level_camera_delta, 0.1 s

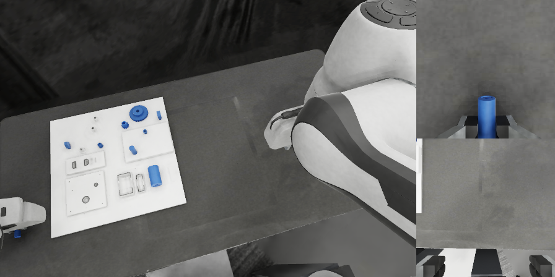R 198 474 228, 2 100 -3, 96 -1 29, 78. L -528 760 94, 0 100 -1, 96 1 27, 14. Camera 790, -1 90 43, 100 1 0

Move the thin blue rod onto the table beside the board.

L497509499501502499498
